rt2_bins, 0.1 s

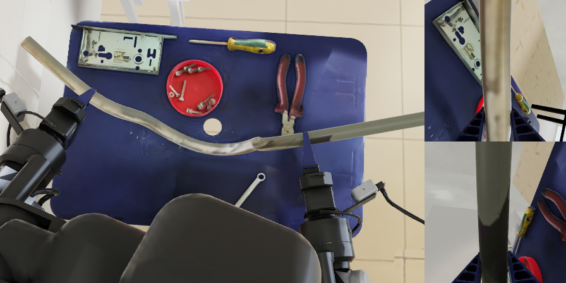R 344 -108 175, 90 40 -18, -6 -28 -96, 27. L 268 312 175, 81 2 -59, 57 -26 78, 26. Camera 130 2 1147, 15 6 -99, 37 -93 0

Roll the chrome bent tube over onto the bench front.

0 126 127 126 130 122 126 255 128 127 127 130 122 127 255
